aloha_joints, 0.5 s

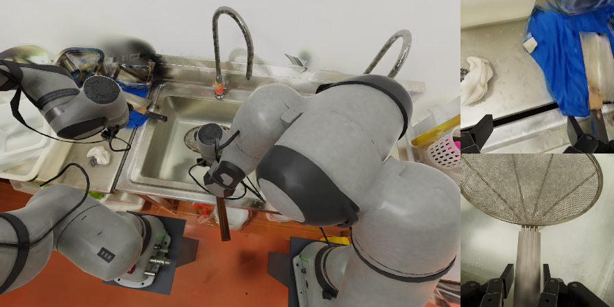R joints 54 33 -3 -133 -15 172 48, 326 115 163, 13 4 -99, 31 -95 0, 40. L joints -22 -20 48 -164 80 150 -120, 361 472 333, 22 40 -89, 95 -29 11, 88. Camera 6 0 1023, 40 6 -91, 14 -99 0
[-0.383, -0.353, 0.845, -2.861, 1.398, 2.612, -2.093, 1.00, 0.948, 0.570, -0.048, -2.318, -0.265, 2.998, 0.833, 0.45]

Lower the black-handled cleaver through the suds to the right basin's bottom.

[-0.483, -0.243, 0.745, -2.794, 1.327, 2.531, -2.231, 1.00, 0.936, 0.485, -0.035, -2.361, -0.261, 2.954, 0.821, 0.77]
